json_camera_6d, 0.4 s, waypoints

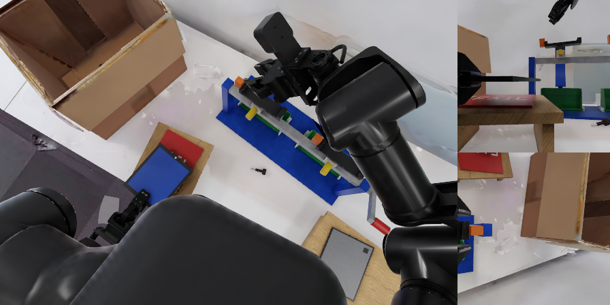R 60 -169 655, -50 -24 83, 62 -77 15, 33. L -239 121 830, 56 -81 17, 0 20 98, 5. Camera 966, 0 -20 -98
{"right": {"position": [0.060, -0.169, 0.655], "rotation": [-0.605, -0.589, -0.536, 0.616, -0.772, 0.153], "gripper": 0.033}, "left": {"position": [-0.239, 0.121, 0.830], "rotation": [0.829, 0.548, -0.111, -0.003, 0.204, 0.979], "gripper": 0.005}}

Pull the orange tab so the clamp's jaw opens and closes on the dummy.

{"right": {"position": [0.060, -0.169, 0.655], "rotation": [-0.605, -0.589, -0.536, 0.616, -0.773, 0.154], "gripper": 0.034}, "left": {"position": [-0.141, 0.050, 0.732], "rotation": [0.527, 0.791, -0.311, 0.162, 0.266, 0.950], "gripper": 0.000}}
